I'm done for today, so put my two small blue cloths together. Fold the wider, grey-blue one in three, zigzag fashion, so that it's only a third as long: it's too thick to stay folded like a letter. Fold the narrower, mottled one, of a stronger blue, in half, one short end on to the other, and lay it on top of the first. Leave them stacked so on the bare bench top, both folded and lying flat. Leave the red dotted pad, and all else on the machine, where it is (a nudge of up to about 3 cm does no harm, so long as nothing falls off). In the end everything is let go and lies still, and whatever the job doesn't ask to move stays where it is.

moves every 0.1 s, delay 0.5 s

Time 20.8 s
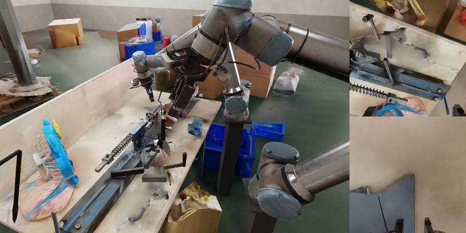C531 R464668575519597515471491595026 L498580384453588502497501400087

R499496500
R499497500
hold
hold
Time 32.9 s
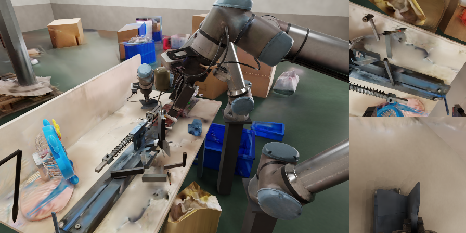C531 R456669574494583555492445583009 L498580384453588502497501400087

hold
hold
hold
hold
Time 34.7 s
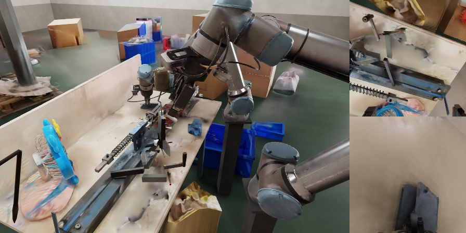C531 R458674569496590543491457590009 L498580384453588502497501400087

R499498500498500501511
R499498501
R499498501
hold
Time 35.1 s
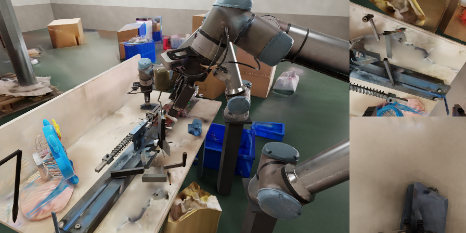C531 R458676568498597523490477597012 L498580384453588502497501400087

hold
hold
hold
hold
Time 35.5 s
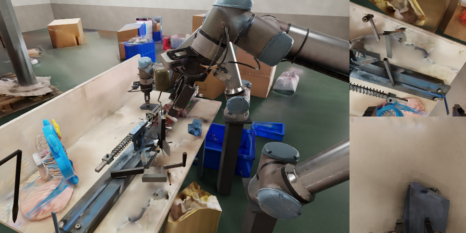C531 R458675568498598520490480598026 L498580384453588502497501400087

R500495500498500499500
R500489499496500499500
R500483499494500499500
R499478499493500499500
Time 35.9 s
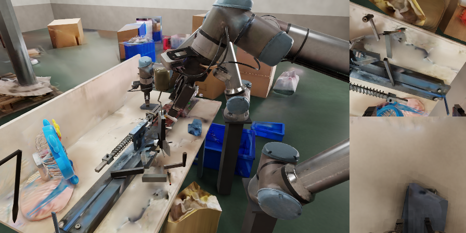C531 R457675568497598520490480597026 L498580384453588502497501400087

R500476499492500499500
R500475499492500499500
R500474499492500499500
R500474499492500499500
R499479500493500500500
R499485500495500500500
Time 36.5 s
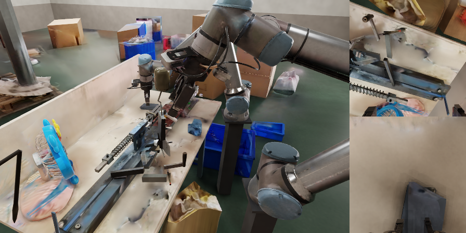C531 R458672568498599516490484598026 L498580384453588502497501400087

R499491500497500500500
R499495500
R499497500
hold
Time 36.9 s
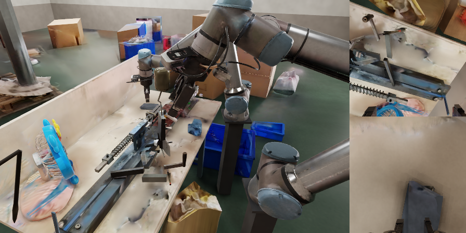C531 R458666568499600510490490599026 L498580384453588502497501400087

hold
hold
hold
hold
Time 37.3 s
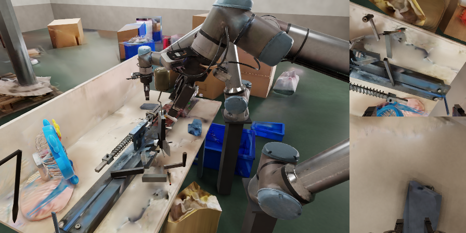C531 R458663568499600506490494599026 L498580384453588502497501400087

hold
R505496495499501499500
R518483482498504498500
R539465462496508495500
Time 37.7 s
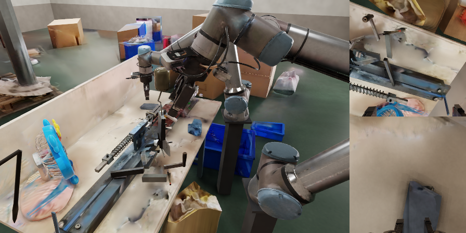C531 R458663568499600506490494599026 L498580384453588502497501400087

R565446441494513492500
R590432423492517489500
R578444436494514490500
R593441430494516488500
R604441429494517487500
R585455444496514489500
R592456444496514489500
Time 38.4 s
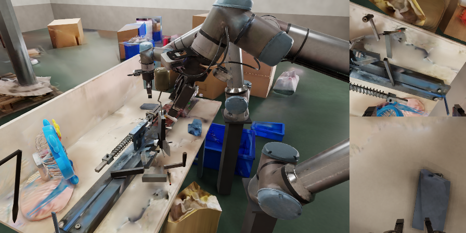C531 R465655560503600503495497600026 L498580384453588502497501400087

R587462450497513489500
R574470459498511491500
R554479471499508493500
R534488482499505496500
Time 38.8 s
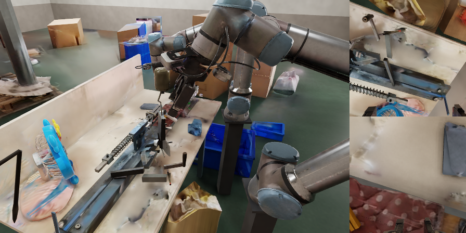C531 R487640544512599497509502600026 L498580384453588502497501400087

R518495490500502498500
R509498495
R505500497
R503501499
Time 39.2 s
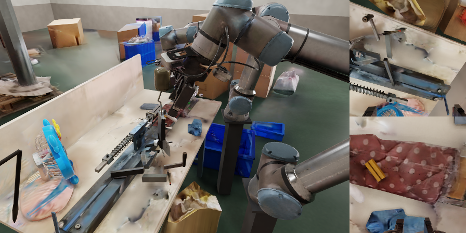C531 R507630532520598492520504598026 L498580384453588502497501400087

R502501499
hold
hold
hold
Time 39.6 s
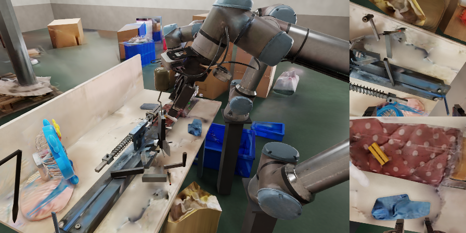C531 R513628529522597491523503597026 L498580384453588502497501400087

hold
hold
R502504501500501501500
R510514503500502503500
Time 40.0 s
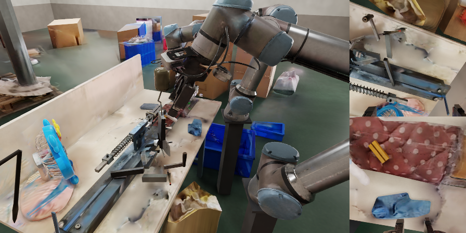C531 R514628528523597492523503597026 L498580384453588502497501400087

R522529505500503506500
R535546507500504509500
R546563507501505513500
R554577505501506515500
R556586503502507516500
R554587500502506515500
R547580499503506514500
R536563498502504510500
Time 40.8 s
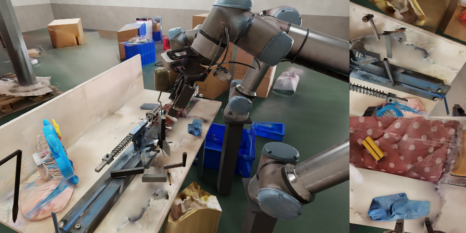C531 R519634529519598491525504597026 L498580384453588502497501400087

R523543498502503507500
R513525499501502504500
R506513499
R503506500
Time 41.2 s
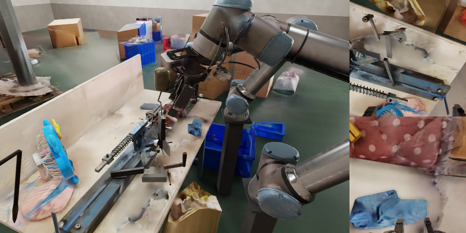C531 R532653531506600492529506595026 L498580384453588502497501400087

R501503500
hold
hold
hold
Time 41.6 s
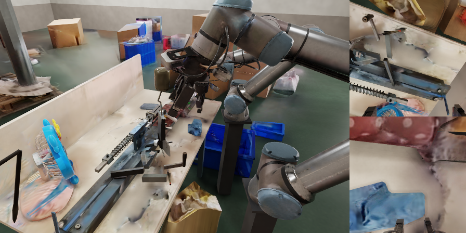C531 R539665530499600493531507595026 L498580384453588502497501400087

hold
hold
R497504503
R495509506
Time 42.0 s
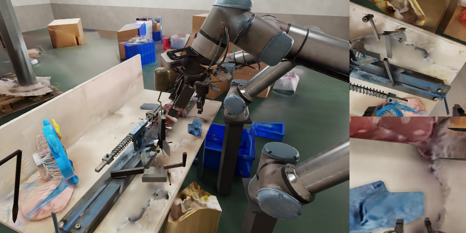C531 R539667530498600494532507595026 L498580384453588502497501400087

R494514508
R493517510
R492519511
R492519511
R493516510
R495518507
R497519504
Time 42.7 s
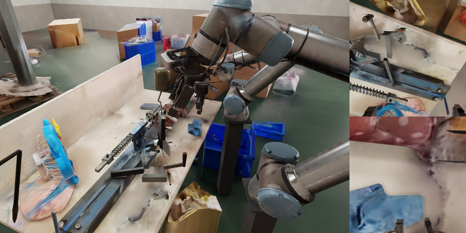C531 R538668531498600494532507595026 L498580384453588502497501400087

R499521502
R500519501
R500517500
R500513500
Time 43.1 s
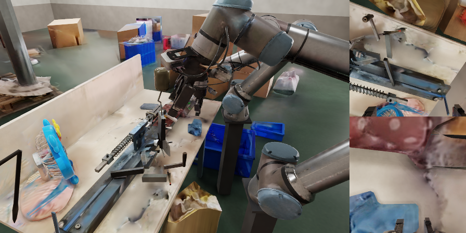C531 R536673534498600494532507595026 L498580384453588502497501400087

R500509500
R501506500500499500474
R501503500500499500474
R501502500500499500474
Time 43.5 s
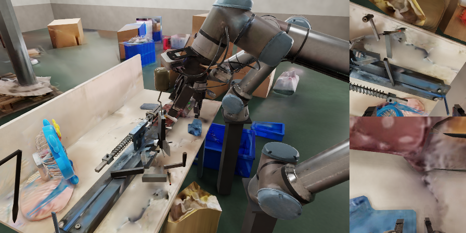C531 R536677535498600494532507595026 L498580384453588502497501400087

hold
R500501500500500500486
R500500500500500500490
R500500500500500500490
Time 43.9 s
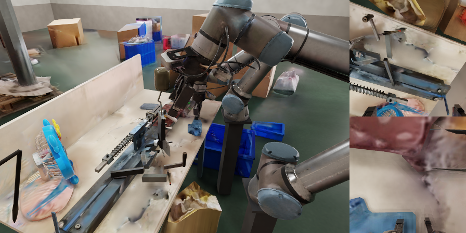C531 R536680535498600494532507595026 L498580384453588502497501400087

R500500500500500500490
hold
hold
hold
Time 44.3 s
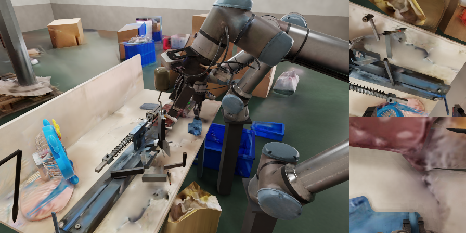C531 R536680535498600494531507595010 L498580384453588502497501400087

hold
R500494499503500499490
R500488498506500498490
R500482497509500497490
R499478497511500496490
R499476497512500496490
R499480498509500497490
R499481497509500497490
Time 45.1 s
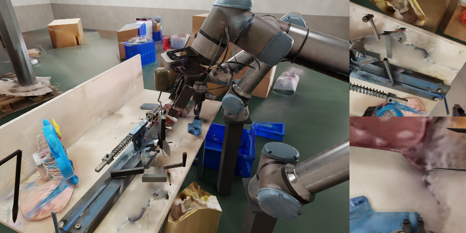C531 R536680535498600494531506595010 L498580384453588502497501400087

R499480495508500498490
R499479494508500498490
R499478492508500497490
R499477492509500497490
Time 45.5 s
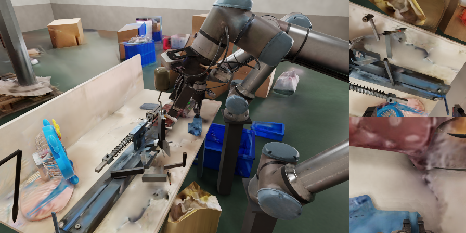C531 R536675534501600502531498595010 L498580384453588502497501400087

R498476492509500497490
R498476492509500497490
R498478492508500498490
R499484494506500498490
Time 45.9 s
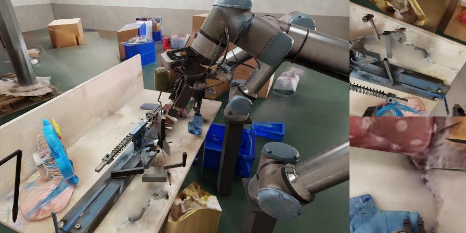C531 R536671533503600509531490595010 L498580384453588502497501400087

R499490496504500499490
R499494498
R499497499
R500498500
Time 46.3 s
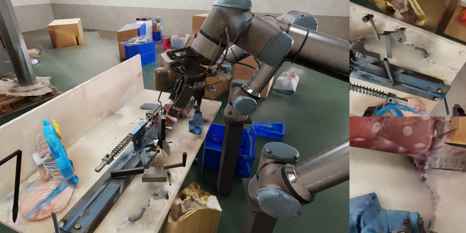C531 R536665531506599516531483594010 L498580384453588502497501400087

hold
hold
R498493499500498500490
R492475497501494500490
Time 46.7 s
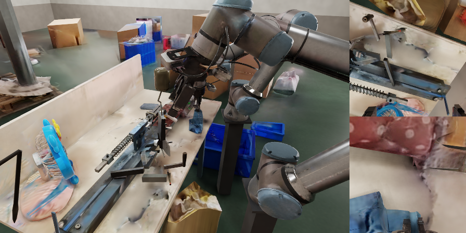C531 R535662530507598520530479593010 L498580384453588502497501400087

R487448493503488500490
R485418488505482500490
R489389484507476499490
R498367481508472499490
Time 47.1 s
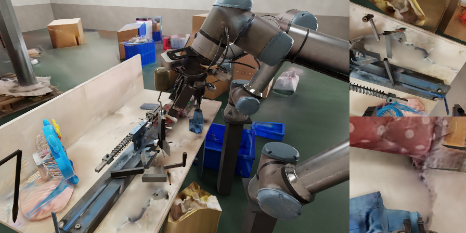C531 R535662530507598521530478593010 L498580384453588502497501400087

R502391485506478499490
R513386485506477499490
R522389488506478500490
R528394490506479500490
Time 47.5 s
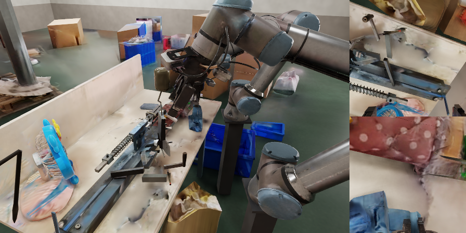C531 R533651528505597523522476595010 L498580384453588502497501400087

R527413493505483500490
R521440496504488500490
R514465498502493500490
R508482500501496500490
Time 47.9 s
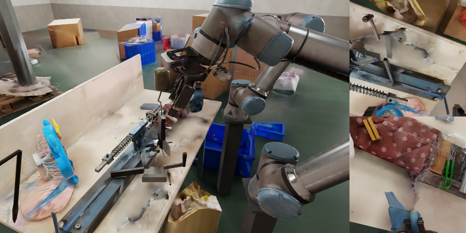C531 R533623524501596529503471596010 L498580384453588502497501400087

R504492500
R502496500
hold
hold
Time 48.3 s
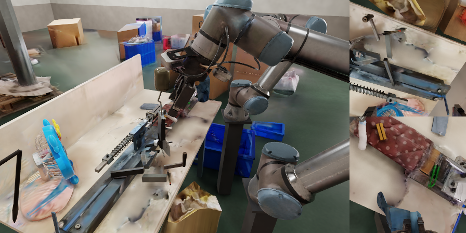C531 R538601522496594533489466593009 L498580384453588502497501400087

hold
hold
R498501500
R492502500499498500490
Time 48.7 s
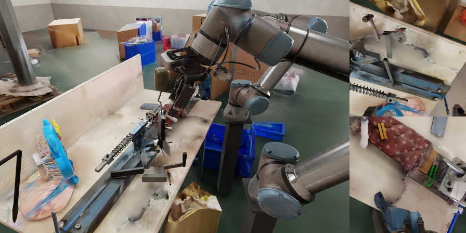C531 R540598522495594534486466593009 L498580384453588502497501400087

R484504499498496499490
R474507499497494499490
R463510499496491499490
R453512501495489499491
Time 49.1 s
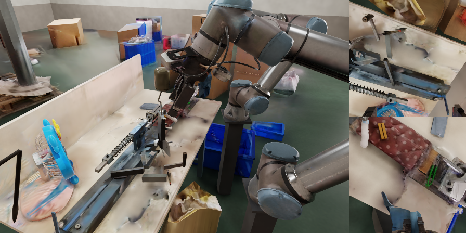C531 R540598522495594534486466593009 L498580384453588502497501400087

R443515503495486499491
R434517507495483499490
R426519511495481500491
R420521517495478501491
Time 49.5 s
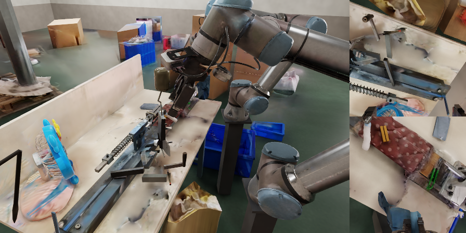C531 R537598522494594532483467593009 L498580384453588502497501400087

R415522523495477502491
R411524530496475504491
R409524538497474505491
R409525545499473506491
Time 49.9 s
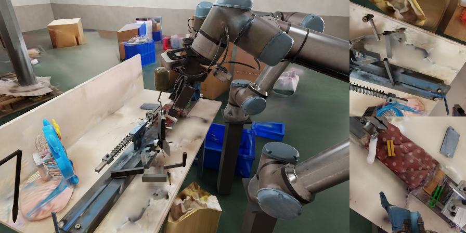C531 R524601522492596528473471592009 L498580384453588502497501400087

R411526552501472507491
R414526558502472507491
R418526564504472508491
R424525568506473508491
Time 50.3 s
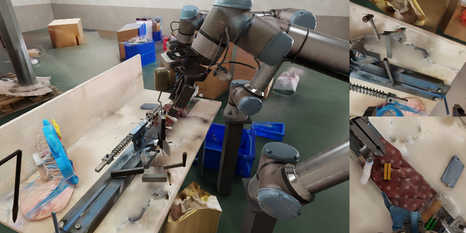C531 R504606527485597521456474586009 L498580384453588502497501400087

R430524571508473508491
R437523571509475508491
R445522571510476508491
R452520568510478508491
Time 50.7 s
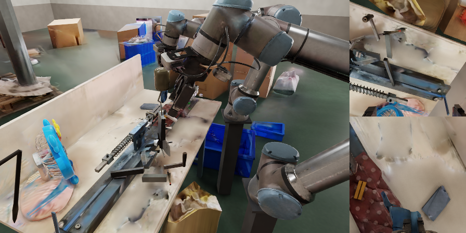C531 R482612538476596517439472574009 L498580384453588502497501400087

R460519564510480507491
R467517558510483506491
R474514550509486505491
R481512540507489504491
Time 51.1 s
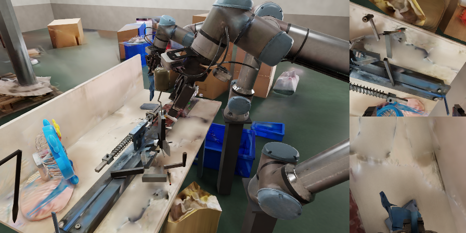C531 R464617554465593515426463556009 L498580384453588502497501400087

R487509529505492503491
R492507519503495501491
R496505511502497501491
R498504506
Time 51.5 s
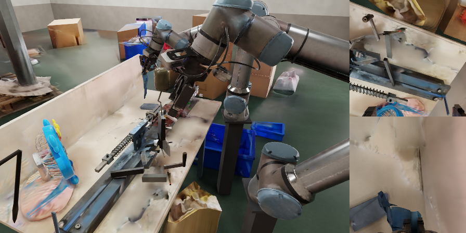C531 R454621570457589516420454540009 L498580384453588502497501400087

R499502503
R500502501
R500502500
R500502500
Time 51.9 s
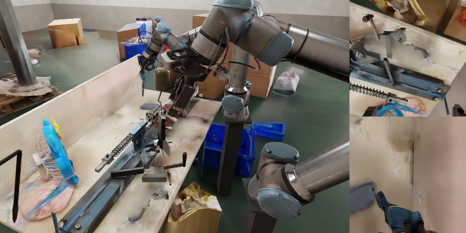C531 R450623578453587517419450531009 L498580384453588502497501400087

hold
hold
hold
hold
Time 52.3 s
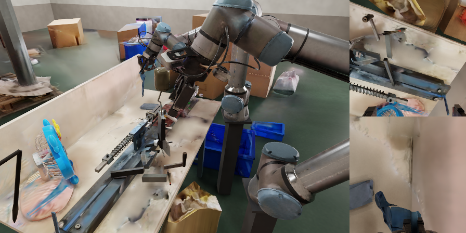C531 R449623579453586517419450530009 L498580384453588502497501400087

hold
hold
hold
hold
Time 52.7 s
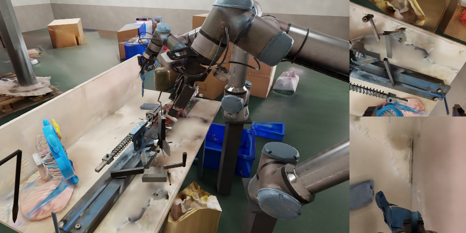C531 R449624579453586517419450530009 L498580384453588502497501400087

R502505500500500501491
R505511499501500503491
R507516499502500504491
R508519499502500505491
R508520499502500506491
R507515499502500505491
R507516499502500505491
R507517499502500505491
R508519498502500505491
R508521498502500505491
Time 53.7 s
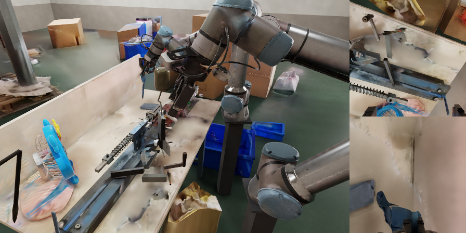C531 R451627578451585518420447530009 L498580384453588502497501400087

R509522498502499506491
R507517499502499505491
R510515499502499504491
R513513498502500503491
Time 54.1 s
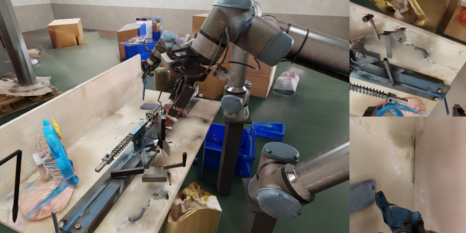C531 R452631578447582519423443529009 L498580384453588502497501400087

R516513498
R518513497501500502491
R519512497
R520512497501500503491
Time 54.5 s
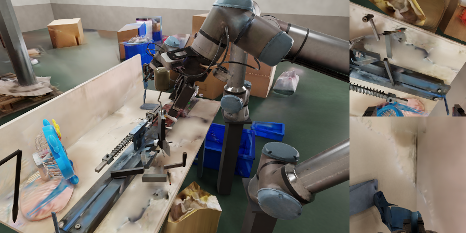C531 R454636578443580520425440528009 L498580384453588502497501400087

R519512498
R519513498500500500491
R519514498499500497491
R519515498498500494491
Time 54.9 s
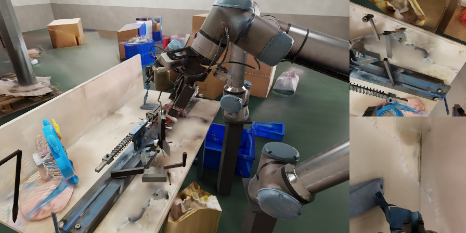C531 R458640577442578521426438527009 L498580384453588502497501400087

R519515497497500492491
R520516497496500490491
R520516497496500490491
R515513498497500492491
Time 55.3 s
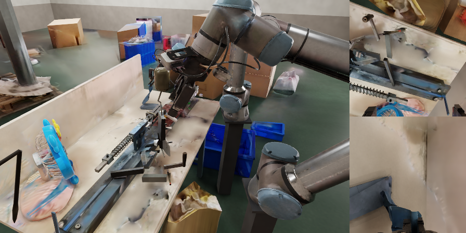C531 R462643577441577522427437527009 L498580384453588502497501400087

R514514499497500492491
R513515499497500492491
R514517499497500491491
R514518499497500491491
